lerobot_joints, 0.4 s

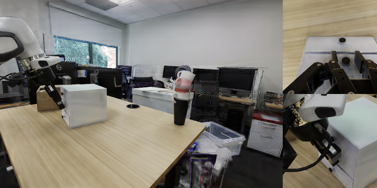R joints -9 -30 18 -168 2 160 22, 408 28 87, 36 -9 -93, 25 97 0, 35. Camera 145 -593 277, 80 57 -21, 59 -81 5
{"j1.pos": -9.2, "j2.pos": -30.4, "j3.pos": 18.3, "j4.pos": -168.3, "j5.pos": 2.4, "j6.pos": 160.2, "j7.pos": 22.1, "grip.pos": 40}

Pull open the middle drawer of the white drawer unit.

{"j1.pos": -9.4, "j2.pos": -30.4, "j3.pos": 18.7, "j4.pos": -168.4, "j5.pos": 2.4, "j6.pos": 160.5, "j7.pos": 22.2, "grip.pos": 36}
